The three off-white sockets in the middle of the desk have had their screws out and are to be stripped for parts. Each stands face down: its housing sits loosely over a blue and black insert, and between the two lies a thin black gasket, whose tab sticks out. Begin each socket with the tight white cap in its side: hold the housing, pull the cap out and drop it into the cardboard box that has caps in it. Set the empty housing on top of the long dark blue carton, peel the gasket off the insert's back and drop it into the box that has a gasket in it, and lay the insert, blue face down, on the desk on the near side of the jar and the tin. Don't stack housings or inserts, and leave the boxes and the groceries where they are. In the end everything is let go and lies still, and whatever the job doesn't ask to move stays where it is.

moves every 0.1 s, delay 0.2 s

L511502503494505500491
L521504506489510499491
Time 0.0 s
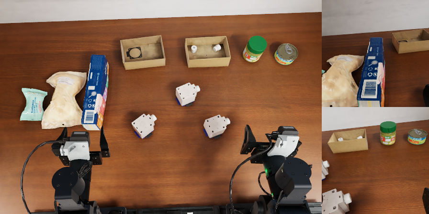C569 R574685306498531595600510499098 L448682304493520598600508506097

L527500508486514499495
L529486510489515500500
L530482511490516500500
L530484510490518501500
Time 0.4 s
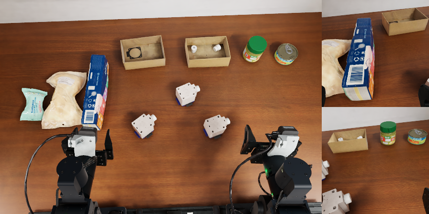C569 R574685306498531595600510499098 L454689306503540591600506494088

L529486510489518502500
L530486510489519503500
L530485510490519504500
L529485511490519504500
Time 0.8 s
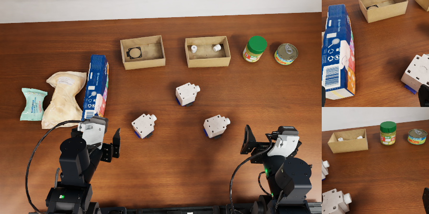C569 R574685306498531595600510499098 L462690308518558580597503476088

L529486511491519505500
L529486512491520505500
L528490511491520506500
L527490513492520506500
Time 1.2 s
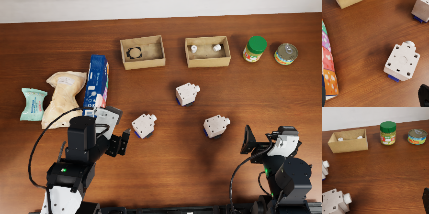C569 R574685306498531595600510499098 L470692309527574562591501459088

L526495513492519507500
L525499513492519508500
L522504512493519508500
L520508512493519509500
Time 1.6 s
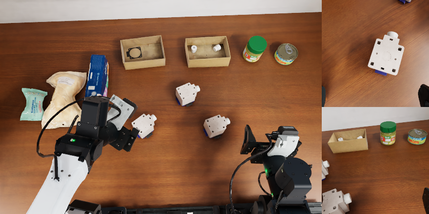C569 R574685306498531595600510499098 L477695311531585542582498443088

L516510511495518508500
L512509511497516507500
L508506510499513506500
L507502510500510505500
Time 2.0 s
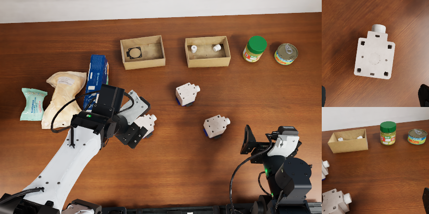C569 R574685306498531595600510499098 L481702312529592525572497430088

L506500510502507503500
L505500510503505501500
L505500510504503500500
L505501510504503500500
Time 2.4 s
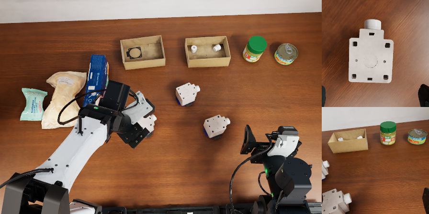C569 R574685306498531595600510499098 L482705312527594520567496426088

L505504508503502500500
L504506505502502501500
L503505503
L502503501
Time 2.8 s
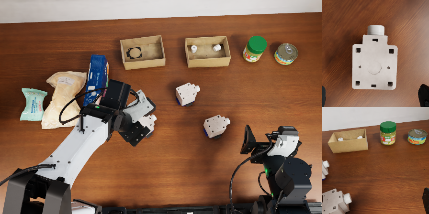C569 R574685306498531595600510499098 L483706314528593522566498425088

L502502502
L503501502
L502501501
hold
